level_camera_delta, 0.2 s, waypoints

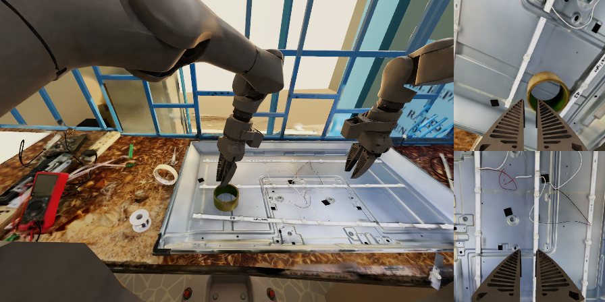R 449 439 483, 0 100 0, -3 0 100, 29. L -15 463 457, -25 96 -11, 42 0 -91, 23. Base. Camera 545, 1 59 81, 100 -1 0

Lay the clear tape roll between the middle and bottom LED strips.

R500500500500500500501 L497470498499500499501 B500500500
